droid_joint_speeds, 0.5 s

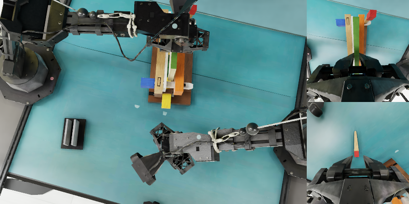R joints 17 22 9 1 56 -37, -124 -49 47, -1 4 -100, 61 79 3, 39. L joints 11 23 -26 15 93 -88, 139 13 222, 25 6 -97, 19 -98 -2, 15. Camera -206 -21 979, 23 6 -97, 26 -97 0

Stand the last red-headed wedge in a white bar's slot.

[0.00, 0.05, 0.01, 0.02, -0.06, 0.00, 0.39, 0.00, 0.00, 0.00, 0.00, 0.00, 0.00, 1.00]
